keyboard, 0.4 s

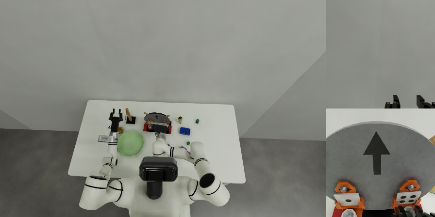R -6 1230 529, 10 68 72, 99 0 -14, 21. L -312 1079 582, 8 -33 94, 99 -6 -10, 33. Camera 1330, -1 87 49, 100 1 0

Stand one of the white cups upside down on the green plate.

R> a2 r30 s5 k2 j4 x21 L> d44 f14 s73 k10 e4 l22
